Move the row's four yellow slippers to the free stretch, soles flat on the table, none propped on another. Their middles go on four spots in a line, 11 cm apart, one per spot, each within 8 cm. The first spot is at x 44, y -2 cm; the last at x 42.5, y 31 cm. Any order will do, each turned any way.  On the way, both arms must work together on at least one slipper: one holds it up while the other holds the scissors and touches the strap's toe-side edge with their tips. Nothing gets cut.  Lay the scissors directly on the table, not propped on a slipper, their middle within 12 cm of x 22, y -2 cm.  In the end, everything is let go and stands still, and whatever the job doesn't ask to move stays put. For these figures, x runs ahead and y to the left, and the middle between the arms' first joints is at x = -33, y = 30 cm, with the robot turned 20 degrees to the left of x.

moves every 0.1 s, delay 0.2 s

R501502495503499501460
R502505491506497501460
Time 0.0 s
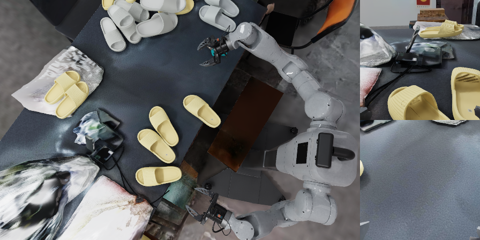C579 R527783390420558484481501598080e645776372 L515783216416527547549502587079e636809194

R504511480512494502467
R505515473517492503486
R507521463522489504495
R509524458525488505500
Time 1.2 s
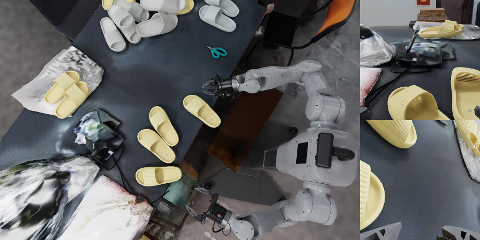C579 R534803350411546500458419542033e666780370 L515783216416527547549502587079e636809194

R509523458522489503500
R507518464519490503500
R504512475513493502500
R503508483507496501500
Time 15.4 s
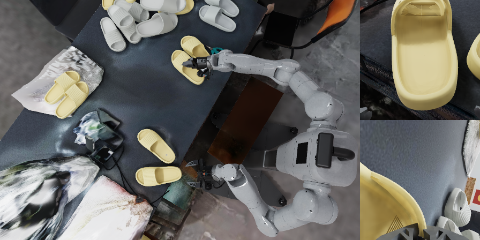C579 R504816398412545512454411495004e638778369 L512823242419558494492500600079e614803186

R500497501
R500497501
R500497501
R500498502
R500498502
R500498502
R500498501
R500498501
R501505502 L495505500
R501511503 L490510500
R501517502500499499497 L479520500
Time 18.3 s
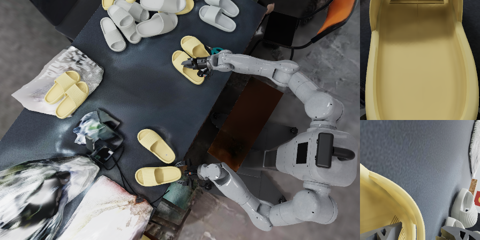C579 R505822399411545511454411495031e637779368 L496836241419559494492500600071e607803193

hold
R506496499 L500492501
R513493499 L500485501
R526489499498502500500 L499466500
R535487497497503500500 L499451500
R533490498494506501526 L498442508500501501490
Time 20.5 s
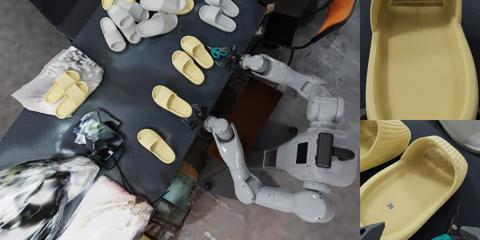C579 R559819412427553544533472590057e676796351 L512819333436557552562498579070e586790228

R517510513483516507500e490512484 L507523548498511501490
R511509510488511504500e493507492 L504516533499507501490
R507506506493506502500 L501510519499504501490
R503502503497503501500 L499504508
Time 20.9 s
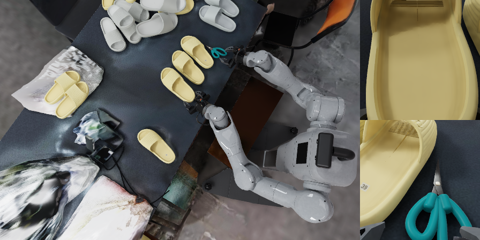C579 R566824416432558545553497585057e673801344 L516828354445557561574498567070e585784241

R502501501 L499500502
hold
hold
L499505501
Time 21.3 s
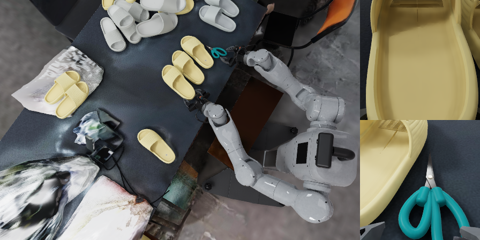C579 R567824417433559545555500583057e672802343 L515830355446557562575499566070e585782244

L499511501
L500516501
L501517501
L502511500499500501514
L502505500499500501509
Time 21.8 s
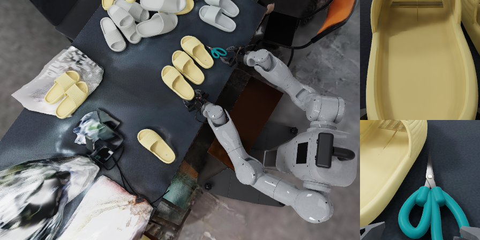C579 R567824417433559545556500583057e672802343 L514835356445556562575499566070e586782246

L502501501500500500507
L502501501
L502502501
L502502501
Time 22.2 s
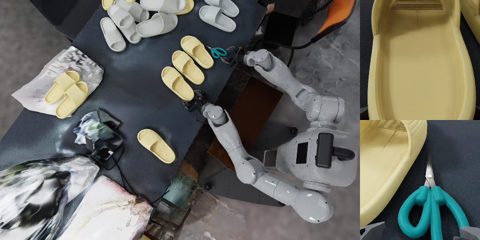C579 R567824417433559545556500583057e672802343 L515835356445556562575500566078e587782246

L502502501
L502501500
L502501500
L501502500
L500502499
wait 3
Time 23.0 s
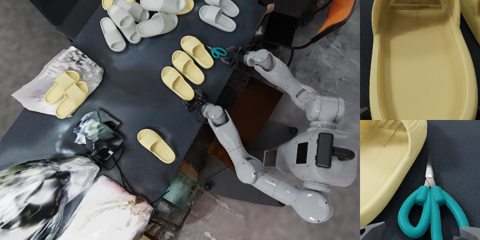C579 R567824417433559545556500583057e672802343 L515835356445556562575500566078e586783245

L505498496
L508494492
L514488480
L520482471
L511485460
L499490453501499499500
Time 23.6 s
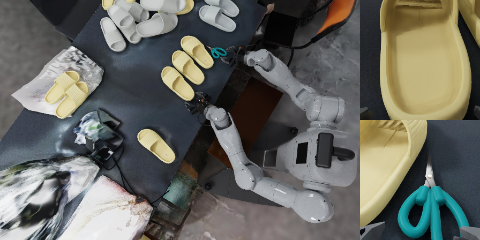C579 R567824417433559545556500583057e672802343 L520831348444557561574501567078e586787234

L487495440500496500500
L486495437500497500500
L484497433500497499500e509508448
L483495434500497499500e512506451
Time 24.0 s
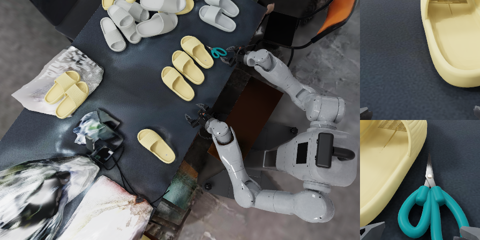C579 R567824417433559545556500583057e672802343 L516827322443557559572500569078e587792211

L484496434500496499500
L483496434499496500500
L484497434499497500500
L484496433499497500500
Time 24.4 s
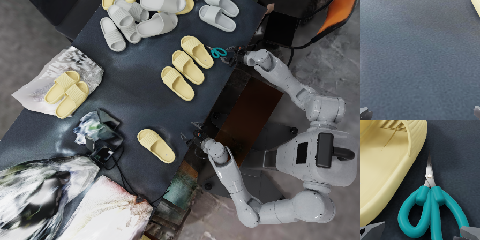C579 R567824417433559545556500583057e672802343 L510826298441558557569500572078e590791193

L483496433499496499500
L483496434500496499500e517487462
L485496442e516489469
L487498448499497500500
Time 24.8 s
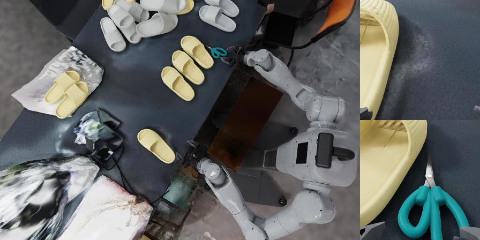C579 R567824417433559545556500583057e672802343 L503824271439558554566499575078e594786176

L491499464
L494499478
L498501490
L499501495
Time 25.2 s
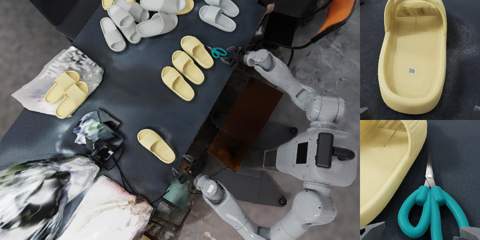C579 R567824417433559545556500583057e672802343 L500823256438559552565500576078e598782168

L500502499
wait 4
R496504503 L496506502
R491507505 L493511505
R482515509 L484521512
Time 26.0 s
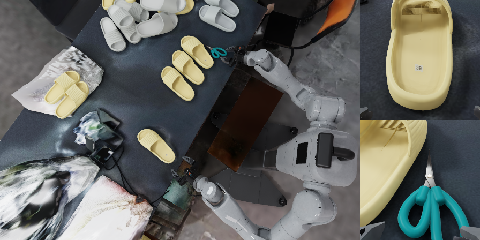C579 R567825417433559545556500583057e671802343 L499824255438559552564500577078e597782169

R477520513 L477529517
R482521509 L478526517
R488518505 L481517514
R493515502e498497506 L484507511
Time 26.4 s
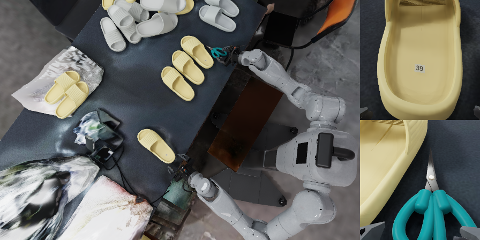C579 R560833421433559546556500583057e667802346 L492834261438559552564500576078e593785176

R496512502e501496506 L487503509
R499507502500500500460 L492499505500499500460
R500503500500500500460 L497498502500500500460
R499500500500500500460 L499499501500500500460
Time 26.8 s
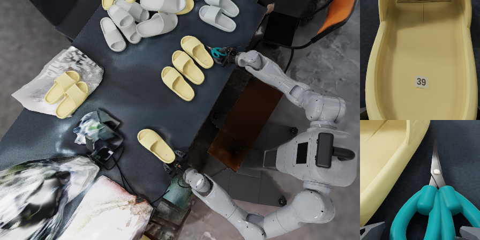C579 R558837422433559545556500583047e665801347 L487837264438559552564500577071e590786182

R499500500500500500460 L499499501500500501460
R499500500500500500460 L499499500500500501460
hold
hold
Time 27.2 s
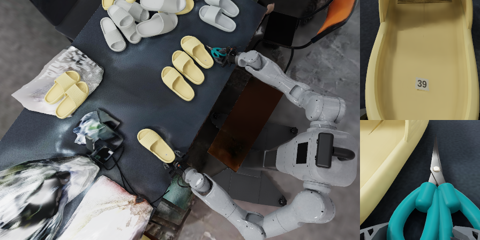C579 R558837422433559545556500583047e665801347 L487836264438559552564500577071e589786182

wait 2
R500493500 L499495500
R500486500 L500491500
R499466501 L500479501
R499451501501499501490 L500469502500501500490
R493448491502492501490 L507466509501508501490
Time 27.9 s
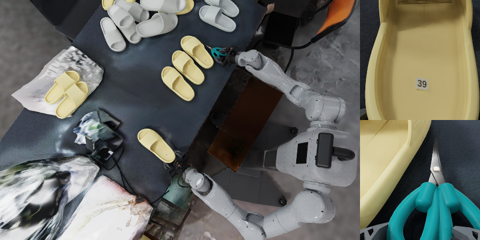C579 R559833421434561544556501583047e665800349 L487834264439560551564500577071e589785181

R489455481501486501490 L514468515501513501490
R485471468501479500490e518473530 L521476519500518501490
R482482460502474499490e519466535 L526479524501522502490
R482490455502470497490 L527482524501523501490
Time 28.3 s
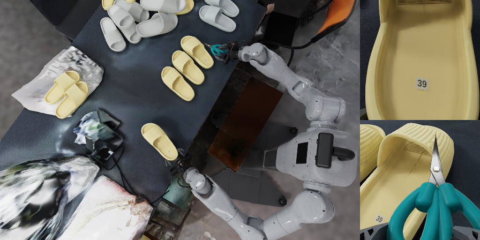C579 R554815413425558530539502592047e667794356 L494823270449559563577499564071e587780178

R480490453502470497490 L528482524500523501490
R480489455502470497490 L525482522500522502490
R479488453501470498490 L525483522501522501490e489492509
R479487456502470499490 L520486519501518501490e490495511
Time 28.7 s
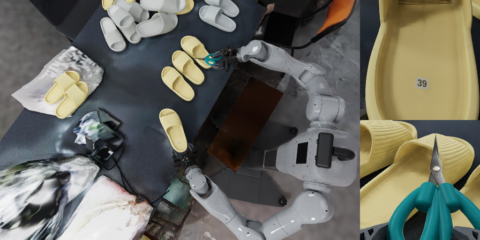C579 R545811392421561496495500600047e669780369 L506816280473558577594499534071e583775178

R478486454502470499490 L516486517501514501490
R478485456502471498490 L509490510500509501490
R476482454501470499490 L505493508500506500490
R476482460500473501490 L502497504
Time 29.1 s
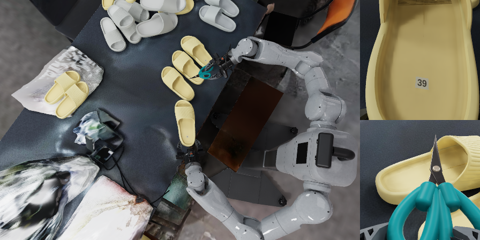C579 R538808372433564463452500588047e657771376 L514812287490557582599500512070e580773181

R477482463500477501490 L500497502
R484487475500485501490 L499498501
R488489483500490501490 L499498501
R495495493500496500490 L499498501
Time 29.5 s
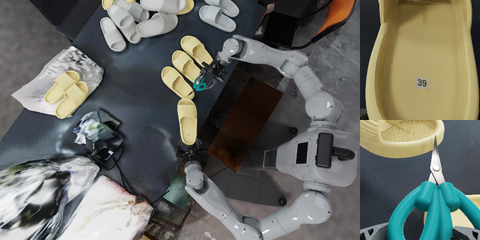C579 R531803357450565443425500566047e640769375 L515811287492557582600499510070e579772182

R497496497 L500497501
L500497501
L500498501
L500498501
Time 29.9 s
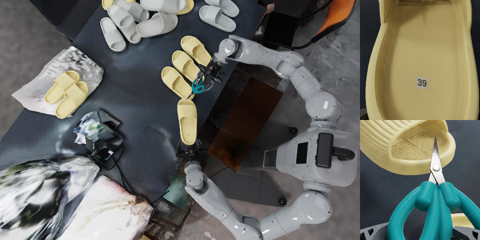C579 R530802355451564441424500565047e637769374 L515811288492557582600500510070e579772182

L500498501
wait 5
R501501497
R503502494
R502502496
R503503496
R503503495
R503503496
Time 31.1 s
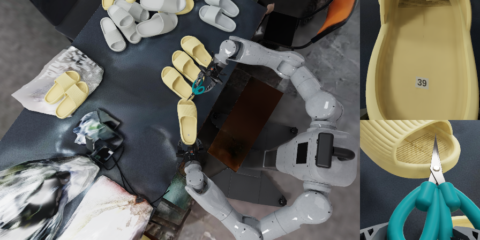C579 R531802353451564441424500565047e638769374 L514811288492557582600500510070e579772182

R502502497
R503502495
R502502496e504496503
R502502496e503496503
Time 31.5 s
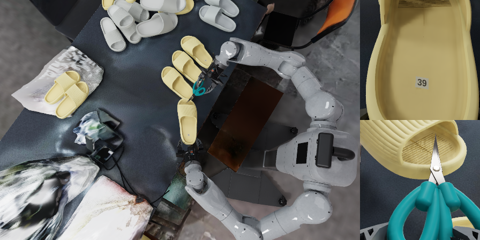C579 R531803352451564441424500565047e639769375 L514811288492557582600500510070e579772182

R501501495
R501500494
R501500495
R501499497
